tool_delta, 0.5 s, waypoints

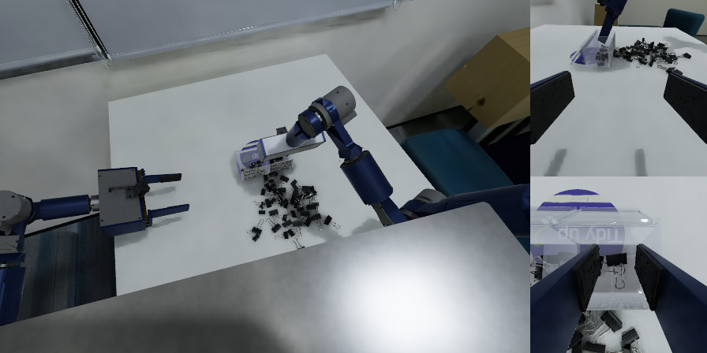R 44 611 458, -12 89 44, 96 -1 29, 33. L -219 570 302, 87 35 34, 36 0 -93, 86. Base. Head -14 58. Camera 655, 0 85 52, 100 0 0

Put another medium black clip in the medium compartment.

R524499461500502501499 L500500500500500500500 B500500500 E500499
